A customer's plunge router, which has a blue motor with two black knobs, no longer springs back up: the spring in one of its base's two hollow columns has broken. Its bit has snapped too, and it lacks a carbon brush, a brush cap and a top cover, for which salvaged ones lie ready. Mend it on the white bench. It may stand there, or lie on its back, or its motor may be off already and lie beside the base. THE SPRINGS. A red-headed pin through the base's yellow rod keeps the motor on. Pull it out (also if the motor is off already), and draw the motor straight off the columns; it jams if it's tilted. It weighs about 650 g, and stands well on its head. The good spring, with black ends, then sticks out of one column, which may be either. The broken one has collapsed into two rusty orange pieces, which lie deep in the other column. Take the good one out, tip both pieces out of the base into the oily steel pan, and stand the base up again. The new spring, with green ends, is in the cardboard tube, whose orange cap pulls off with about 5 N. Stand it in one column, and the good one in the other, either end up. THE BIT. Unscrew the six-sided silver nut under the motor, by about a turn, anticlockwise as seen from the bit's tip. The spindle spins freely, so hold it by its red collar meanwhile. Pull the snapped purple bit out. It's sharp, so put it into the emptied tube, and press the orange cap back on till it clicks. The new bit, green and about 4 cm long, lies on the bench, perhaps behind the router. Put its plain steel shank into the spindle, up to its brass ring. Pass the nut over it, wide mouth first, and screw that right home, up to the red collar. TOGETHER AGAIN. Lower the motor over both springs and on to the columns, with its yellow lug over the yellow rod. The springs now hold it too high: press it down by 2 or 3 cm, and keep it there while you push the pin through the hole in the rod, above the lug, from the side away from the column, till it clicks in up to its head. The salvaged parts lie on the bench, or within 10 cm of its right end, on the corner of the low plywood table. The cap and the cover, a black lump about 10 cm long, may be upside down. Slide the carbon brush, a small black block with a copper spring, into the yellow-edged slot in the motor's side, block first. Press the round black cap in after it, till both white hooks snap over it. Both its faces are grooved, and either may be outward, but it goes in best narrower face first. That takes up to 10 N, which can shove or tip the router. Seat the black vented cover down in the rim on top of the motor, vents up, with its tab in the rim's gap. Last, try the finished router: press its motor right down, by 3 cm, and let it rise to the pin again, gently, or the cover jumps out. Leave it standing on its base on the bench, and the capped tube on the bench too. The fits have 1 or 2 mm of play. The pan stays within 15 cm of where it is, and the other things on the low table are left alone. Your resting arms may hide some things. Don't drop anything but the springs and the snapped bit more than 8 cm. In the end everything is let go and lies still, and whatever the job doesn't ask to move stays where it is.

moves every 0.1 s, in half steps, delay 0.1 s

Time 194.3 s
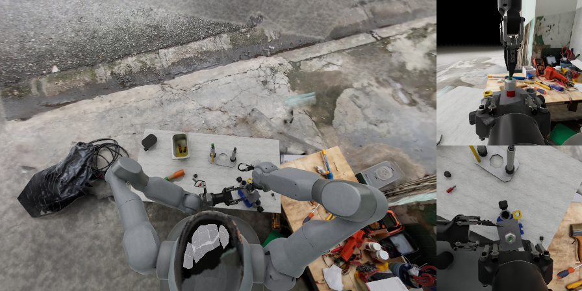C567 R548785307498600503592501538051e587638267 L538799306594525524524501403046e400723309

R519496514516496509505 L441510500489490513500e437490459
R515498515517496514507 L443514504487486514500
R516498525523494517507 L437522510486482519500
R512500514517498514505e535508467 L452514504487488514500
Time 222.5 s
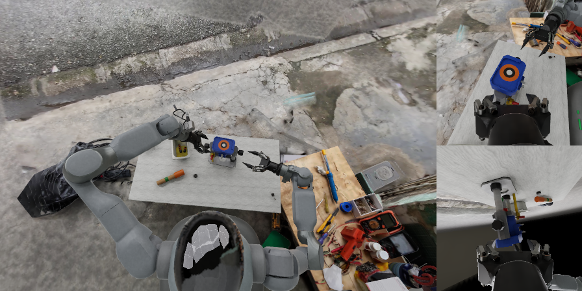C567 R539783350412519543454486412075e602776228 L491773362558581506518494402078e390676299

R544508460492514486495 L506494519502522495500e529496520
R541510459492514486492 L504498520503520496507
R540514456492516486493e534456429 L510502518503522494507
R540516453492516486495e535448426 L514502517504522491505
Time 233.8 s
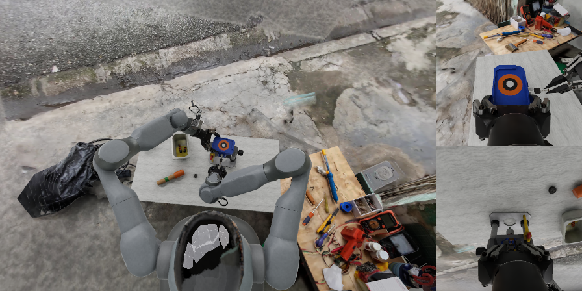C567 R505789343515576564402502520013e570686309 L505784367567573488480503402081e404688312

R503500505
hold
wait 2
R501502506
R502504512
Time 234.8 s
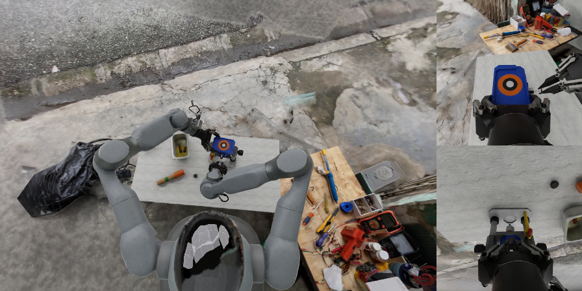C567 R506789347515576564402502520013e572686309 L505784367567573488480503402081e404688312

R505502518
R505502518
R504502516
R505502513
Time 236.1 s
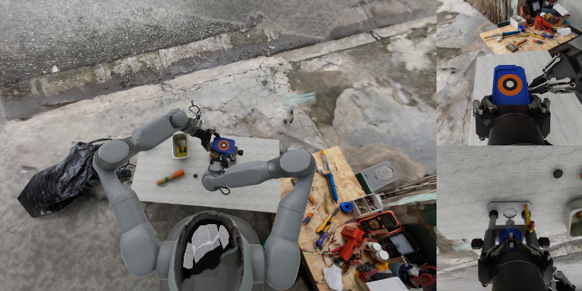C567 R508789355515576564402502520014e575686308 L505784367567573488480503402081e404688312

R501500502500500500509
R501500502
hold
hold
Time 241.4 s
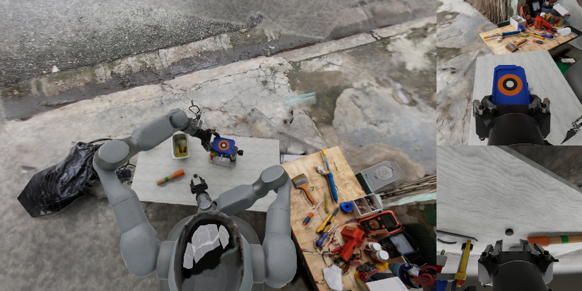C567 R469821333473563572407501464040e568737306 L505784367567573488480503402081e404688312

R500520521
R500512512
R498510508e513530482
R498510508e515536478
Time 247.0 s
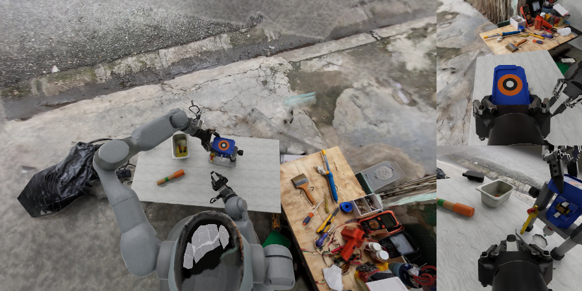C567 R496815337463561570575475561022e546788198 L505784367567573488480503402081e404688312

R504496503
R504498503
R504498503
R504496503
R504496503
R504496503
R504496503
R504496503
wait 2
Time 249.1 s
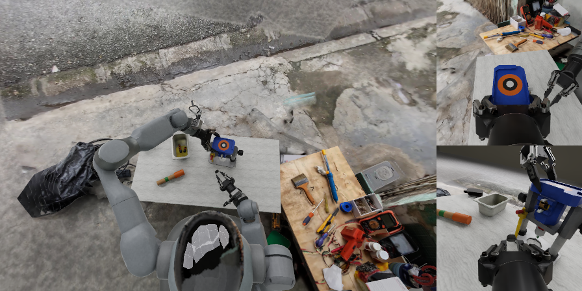C567 R502812337451546574577482562022e557786193 L505784367567573488480503402081e404688312

R514506497505496504490
R510506497
R508506498e526496502
R501504497e523498505
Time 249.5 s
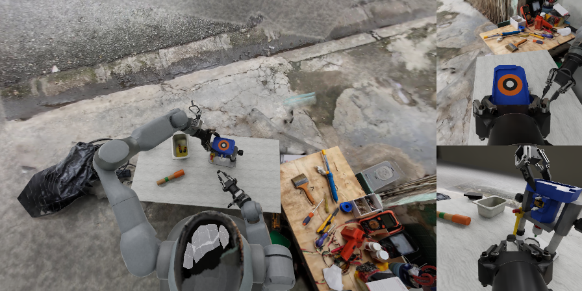C567 R505812337449543574577484562022e564785193 L505784367567573488480503402081e404688312

hold
hold
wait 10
R530498497494496506490
R560498492487492509490
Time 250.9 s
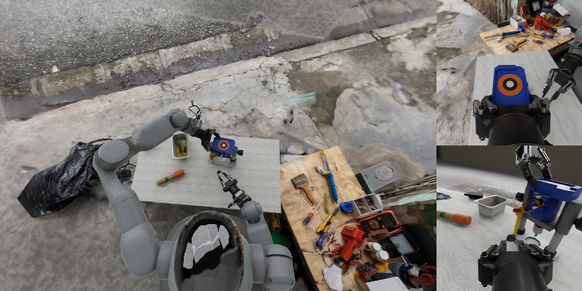C567 R505812336447543573576486564022e568785194 L505784367567573488480503402081e404688312

R585500497485492506490
R557500501492496502490e548490513
R557500501490498503490e545488512
R563502490486492508490
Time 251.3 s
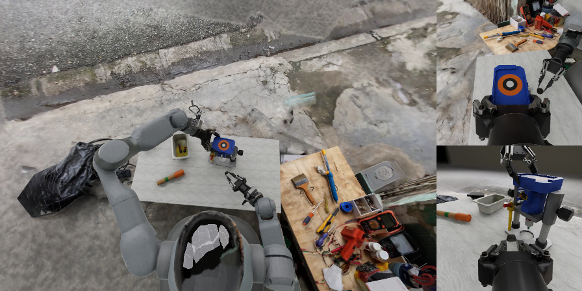C567 R516812335441546566573496568022e577783196 L505784367567573488480503402081e404688312

R584500495485492506490
R559504500489498501490
R557496501487506498490
R561490494479508500490
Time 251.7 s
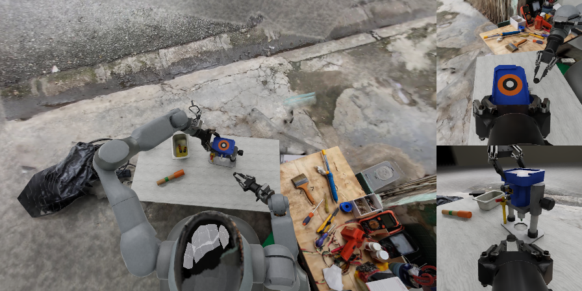C567 R528812334437550559571506570022e586780199 L505784367567573488480503402081e404688312

R556486499485508497490
R540482503485514493490
R530480500480522488490
R530488488476520477490e723306590
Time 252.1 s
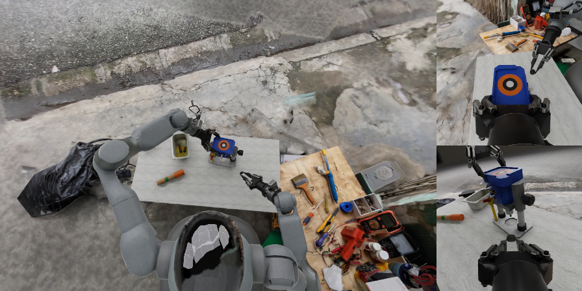C567 R537808335443557560578515561022e599773203 L505784367567573488480503402081e404688312

R531496481472524474490e674312610
R530496479471528472490e621344616
R522494479474528473490e570390612
R498488483479530478490e523460604
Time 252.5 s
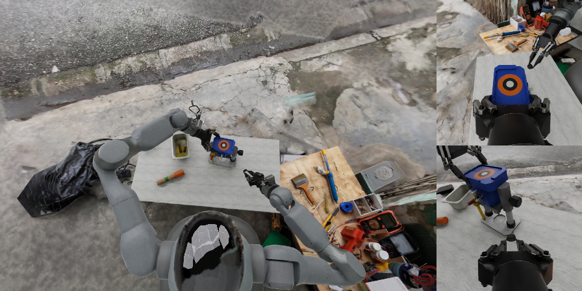C567 R542804336462571559590512542022e626748221 L505784367567573488480503402081e404688312

R470484491484528484490
R431480499494524494490
R411476508504520498490
R408478507503518501490e425572596
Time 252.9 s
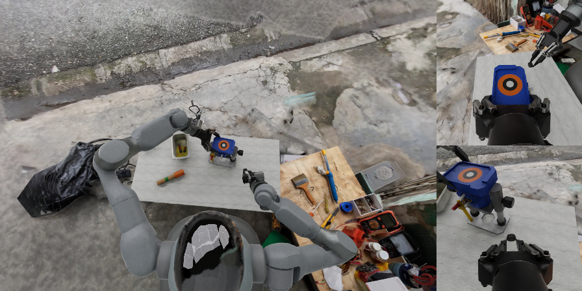C567 R539801336486580559598503519022e623751241 L505784367567573488480503402081e404688312

R409474509504520503490e422554607
R416478509504520498490
R412484505502518499490
R430486509502518492490e439232755
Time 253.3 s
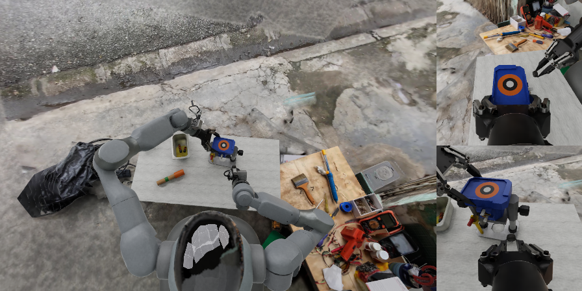C567 R523795338495578563600505502022e609752267 L505784367567573488480503402081e404688312

R448496506502520487490e395236712
R458492511506518485490e372284657
R466492512506510485490e383362591
R470498503501504493490
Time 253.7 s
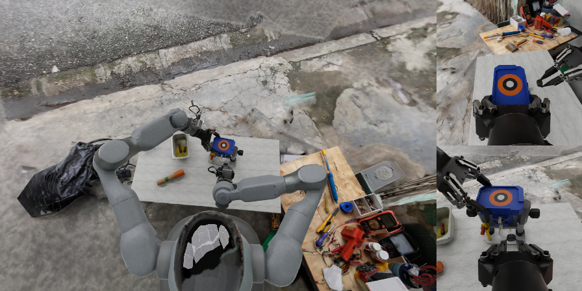C567 R512792340507577563599501487022e594713302 L505784367567573488480503402081e404688312

R476496511501502497490
R486498517502504499490e465462515
R487494518e467450514
R490494515502500499490
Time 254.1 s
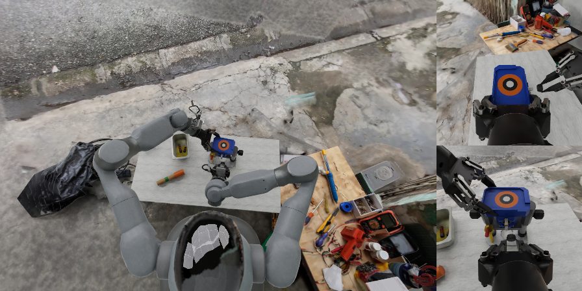C567 R509792342511576563599499484022e584704307 L505784367567573488480503402081e404688312

R492498511500502500490
R491498512e473464508
R489498513502502499490e467454507
R493494515
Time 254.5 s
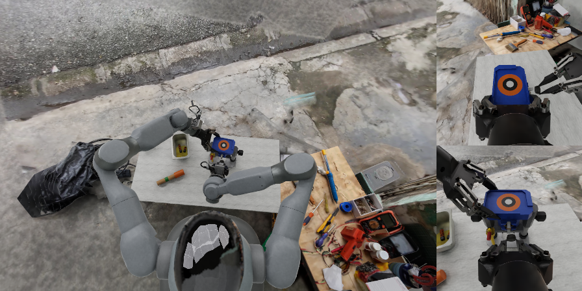C567 R508791345512576563598499482022e580698308 L505784367567573488480503402081e404688312

R493502504
R494500501e488480502
R496500500e489480501
R496498502
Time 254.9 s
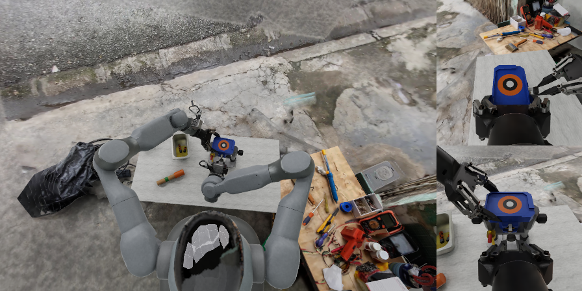C567 R507791346513576564598498482022e577694309 L505784367567573488480503402081e404688312

hold
R496500500
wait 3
R497500506
R499498514
R501498518
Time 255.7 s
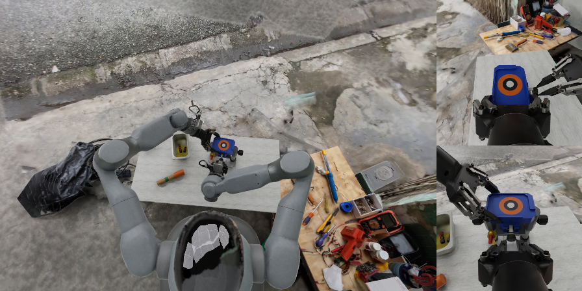C567 R507791347513576564598498482022e576692309 L505784367567573488480503402081e404688312

R503498519e496482497
R503498519e496480497
R505498518
R504498516
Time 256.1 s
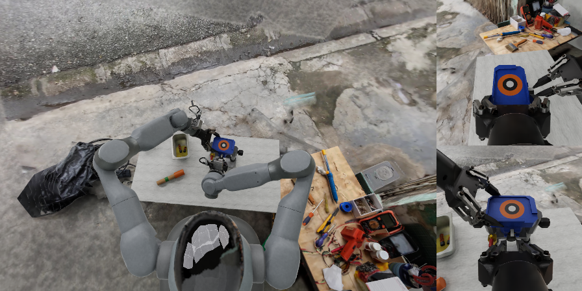C567 R507791350513576564598498482022e576690309 L505784367567573488480503402081e404688312

R505498518
R506496519
R507496521
R505498513
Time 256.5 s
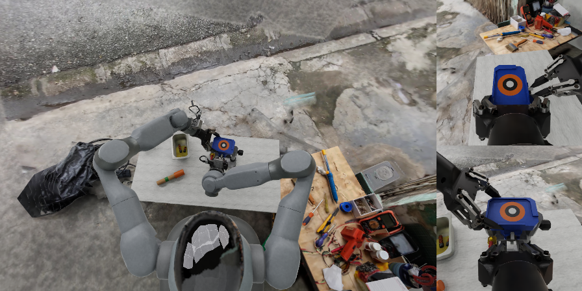C567 R507791352513576564598498483022e576690309 L505784367567573488480503402081e404688312

R503498510
R503498510
R505498509
R505498509
R503498510
R505498509
R505498509
R505498509
R505498509
R505498509
R505498509
R505498509
R505498509501502502514
R505498509501502502513
R504498507502502499511
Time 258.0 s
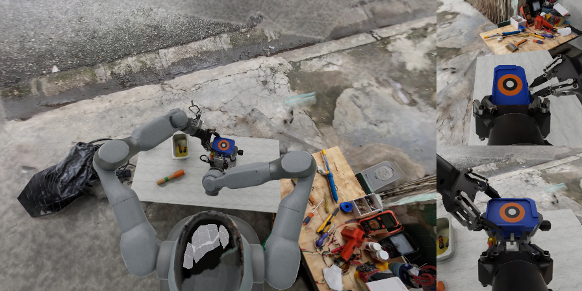C567 R508791353513576564598498482027e577690308 L505784367567573488480503402081e404688312

hold
hold
hold
hold
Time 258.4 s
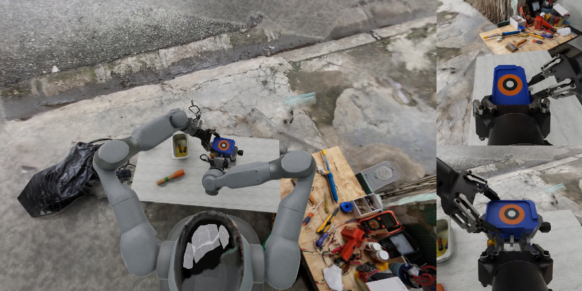C567 R508791353513576564598498482034e577690308 L505784367567573488480503402081e404688312

R495492473502498504500 L501502502500500500517
R489482447503496505500 L501502502500500500517
R491480450504486511505 L480480504500500500514
R495478473508478519505 L453462510501500502505
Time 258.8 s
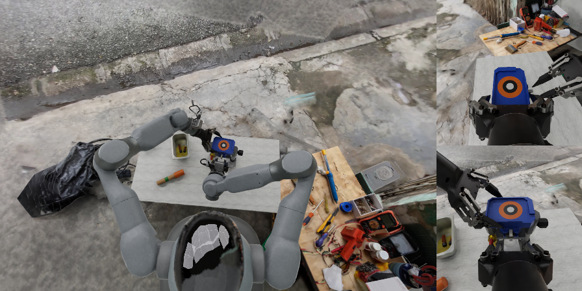C567 R506788348509575566599502484035e578689308 L505782366568572487479503402094e404688311

R510486485506484515500 L458468514
R512490489505486513506 L449494512499492507500
R507486492509482516505 L432508512497488511500
R510488490508486514500 L433506514496488509500e467506482
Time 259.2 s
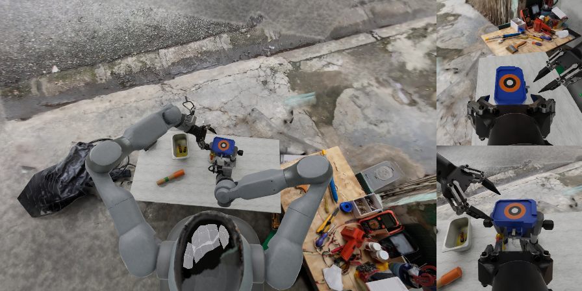C567 R505784345491570570599514499041e591688302 L497776368567573489481503402096e399685308

R512492489505488513505 L436518512495486512500e471512484
R507488492506484515500e573520453 L433528514493484513500
R510488490506484515500e575524445 L425534514494482515500
R511496492502494508500 L448526510497488511500
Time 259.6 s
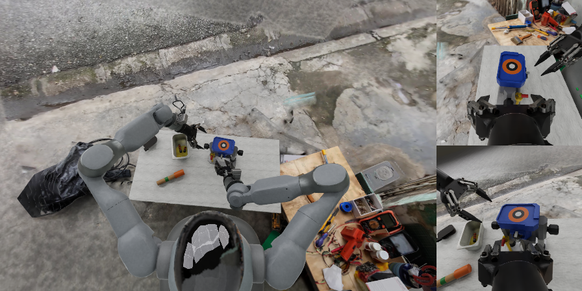C567 R506781344475564572596524512046e603690294 L484778371563577493491498400096e394685305

R510496492502492508505 L448524510497488511500
R501490493505484513505 L436530512493486513500
R512488493506486515500 L420534516494482515500e476518486
R511494496505494509500 L445526512497488511500e481518490
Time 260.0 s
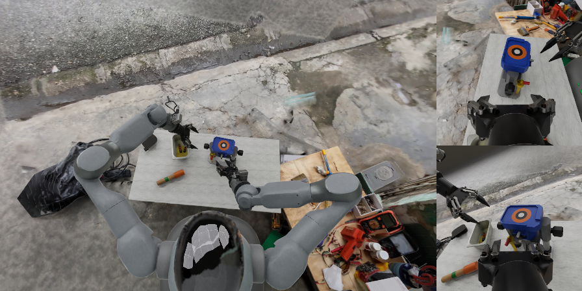C567 R506779343463559572592531522050e613692285 L473782373558582496500494400096e391685303

R510494497505492509505 L450522509496488509500
R500488496506484515505e544520446 L436528512495484512500
R511488499506486515500e550522436 L418534517494480515500
R514496501503494510500 L443526513497488511500
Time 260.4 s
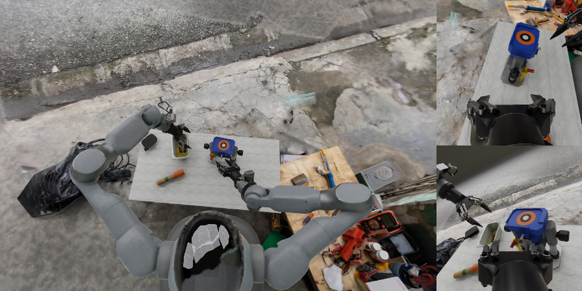C567 R506776343451552570586538533055e621694276 L463786374553585498510491401096e388687300

R512496500503494510505 L448522513497488511500
R502490499505486513505 L433528514496484514500
R508490502506486515500 L417534516494480515500e483518489
R512496505505494509500 L442524511497486511500e487516493
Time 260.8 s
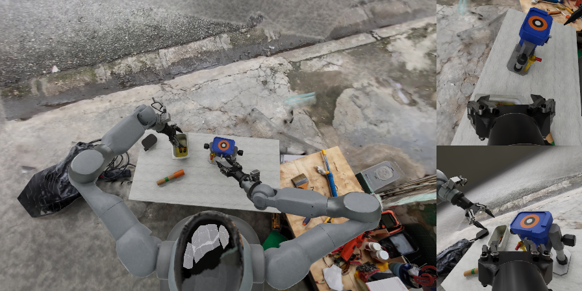C567 R506773342440544567579544542059e626696268 L452790377547588500520490403096e386687299

R511498503504492507505 L448522510498486508500
R501490502507486512505 L434526513497484511500
R509490509506486515500 L417534516496480514500
R509496504503492510500 L442526511499486510500
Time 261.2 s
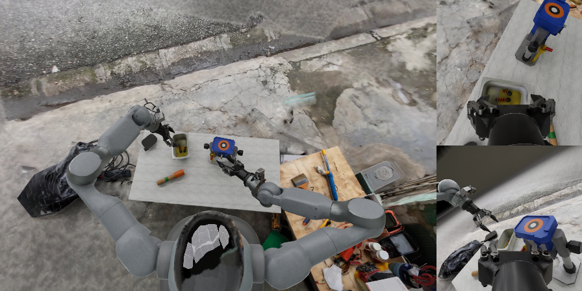C567 R506771343431535563571548551063e629698263 L441793379542591503531489406096e384689298

R509496509505492509506 L445524507499486510500
R500488504507486512506 L431530511498482513500
R508490511508486514500 L416534514498478513500
R507494508505492509500 L442524507499486510500
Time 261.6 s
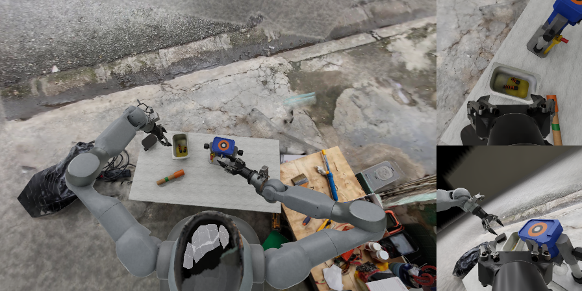C567 R506769344422526557562551560068e630700261 L431797381536593507542491410096e383690297

R506496511505492509506 L444524506499486510500
R499484507508486514506 L432528510498482513500
R503488514508486514500 L417534511498478513500
R504494511504492507500 L442524507498486508500
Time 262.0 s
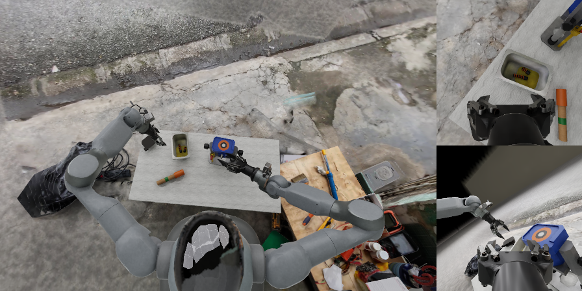C567 R506766345416517551551553567074e630701261 L420801383529595510552493415096e382692296

R501494511505490509506e498516508 L442522507498486508500
R498484508506484515506e493522515 L431526511500482512500
R503486519508484514500 L417534511499480514500e506502506
R501492515505492509500 L442524502498486508500e509494509
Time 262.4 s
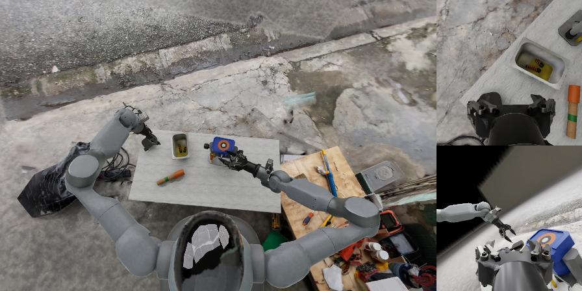C567 R506763347410507543540554574079e629704264 L409805386523597512561495421096e382693296

R501494513505492509506 L441520505499486510500
R497488506507486512506 L437522510500484512500
R501490513506488511505 L436526508497486511500
R501492513505492509500 L446522505496488509500
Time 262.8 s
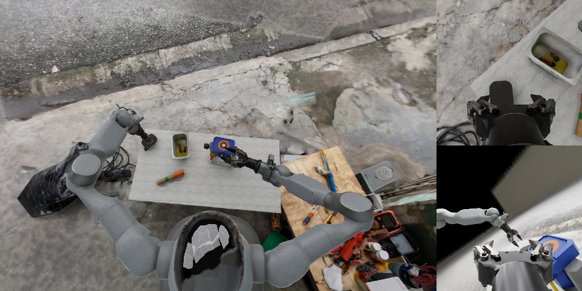C567 R506761349407498536529553579085e626707269 L399809387517598513569498427096e383693297

R499494510503494505500 L459514504499490507500
R499490510506488511506 L474510498500494504500
R497484511506484515506 L485508494e512484509
R498490517507486512500 L489506497e518482513
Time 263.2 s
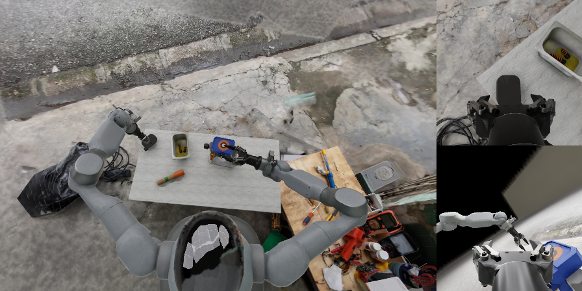C567 R506759350404490528519552583089e624709273 L394810388515598514572499431096e383694298

R500492512504492507500 L484506495497502506500
R499494510504494507506 L486506496
R498492505505492509506 L487504498
R498494508505490509500 L486506496
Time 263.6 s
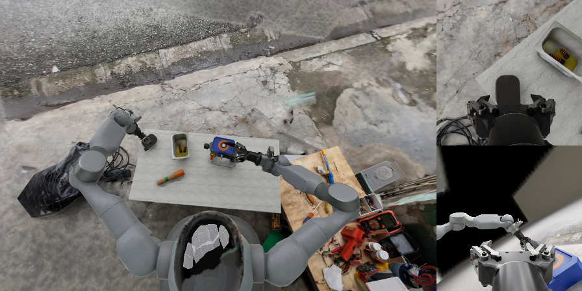C567 R506757352404483521510550586094e620713278 L394810388514598513572499431096e386692300

R499492510505490509500 L486506496e511486508
R500492512505492509500 L486506496e514482508
R499494507501494506500e489524508 L483504498
R500498504e496516502 L485504497
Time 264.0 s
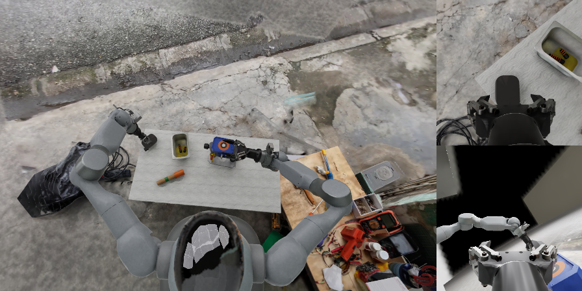C567 R505755354404477514501547588096e617716282 L394810388514598513572499430096e387690301

L487504498
L487504498
L489504497
L489504497
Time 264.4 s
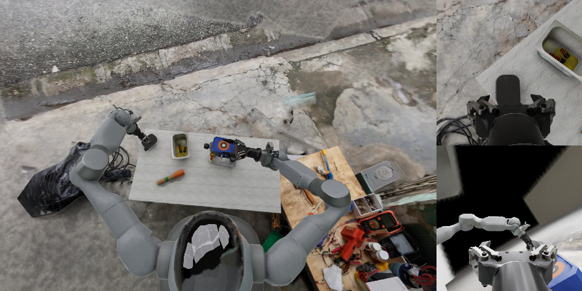C567 R505755354404476513500548588096e616718282 L394810388514598513572499430096e388690301

L492504498
L492504498
L492502498
L492502498
L492504498
L492504498
L492504498
L492504498
L492504498
L495502498
hold
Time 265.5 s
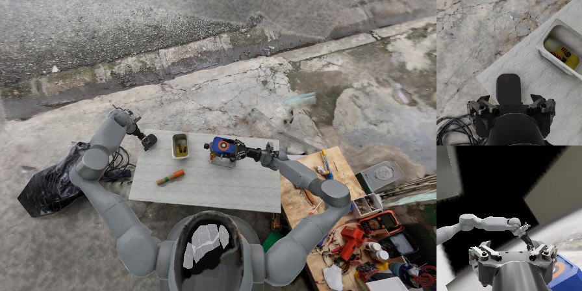C567 R505755354404476513500548588096e616718282 L393811388513598513572499431096e388691301

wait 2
L502522508
L507542517501498502500
L513546516
L512536514
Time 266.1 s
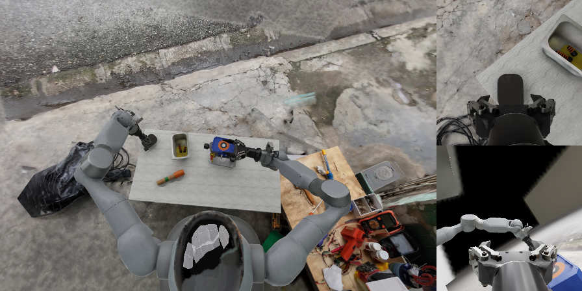C567 R505755354404476513500548588096e616718282 L393816389512598513573500431096e390694304

L506520511
L505518509
L508518511
L511522508e519510514
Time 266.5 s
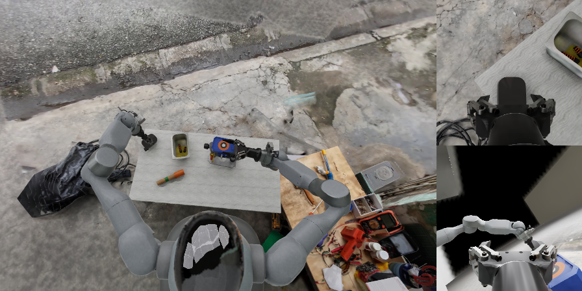C567 R505755354404476513500548588096e616718282 L394822391511598513573501431096e393698306

L506510506e517500511
L499508503
L500510504
L505512504
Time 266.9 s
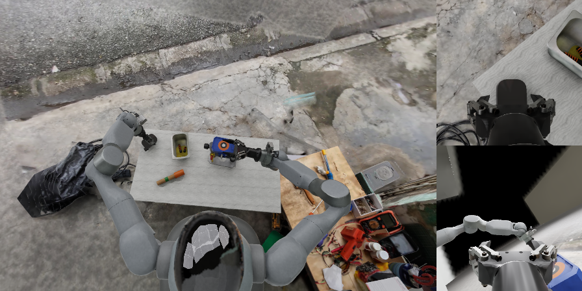C567 R505755354404476513500548588096e616718282 L395824392511598513573501431096e395699308

L506510503
L507510505
L507510505
L506506503
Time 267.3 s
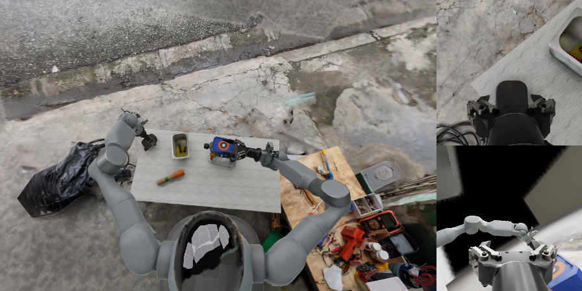C567 R505755354404476513500548588096e616718282 L396827393511599513573501431096e397701309

L504500503
L504498503e507494505
L504500503501500497460e507494505
L501498502500500500460
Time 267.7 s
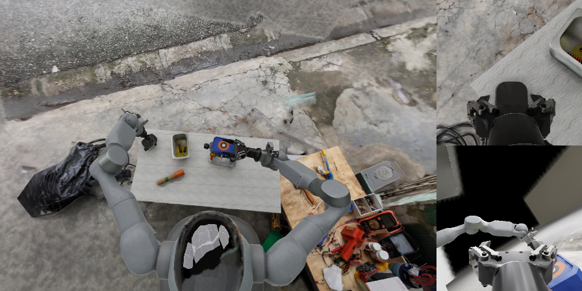C567 R505755354404476513500548588096e616718282 L396827393512598513573500431091e398702310

L500498500500500500460
L503498501502500499460
L503500501502500499460
L504500498499500498460
